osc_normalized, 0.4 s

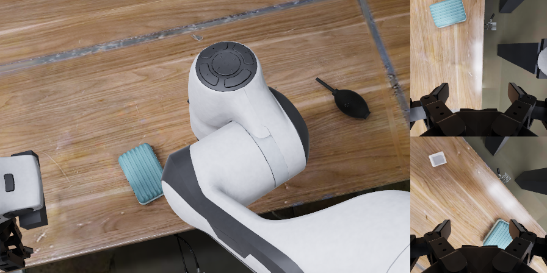R 391 -64 213, 0 1 -100, -72 69 1, 85. L 327 254 305, -1 -2 -100, -100 -1 1, 85. Camera 158 14 1020, 31 -8 -95, -24 -97 0

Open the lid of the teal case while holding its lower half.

[0.168, 0.463, -0.333, -0.002, 0.004, -0.503, -1.00, 0.000, 0.000, 0.000, 0.000, 0.000, 0.000, -1.00]
